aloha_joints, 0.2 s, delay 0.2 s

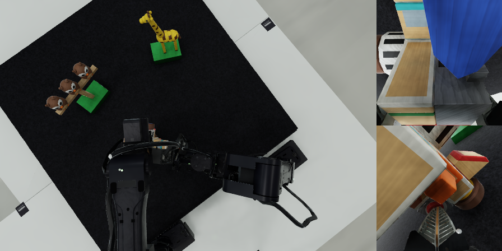R joints 50 125 32 80 4 42, 307 70 72, 69 69 -22, 42 -62 -66, 0. L joints -30 108 103 -77 -14 102, 353 106 191, 23 15 -96, -74 67 -7, 62. Camera 294 -49 833, 5 -3 -100, -57 -82 0
[-0.516, 1.889, 1.797, -1.342, -0.247, 1.775, 0.69, 0.874, 2.173, 0.563, 1.390, 0.063, 0.736, 0.00]

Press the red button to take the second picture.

[-0.518, 1.879, 1.786, -1.343, -0.209, 1.778, 0.46, 0.872, 2.174, 0.567, 1.402, 0.057, 0.736, 0.00]
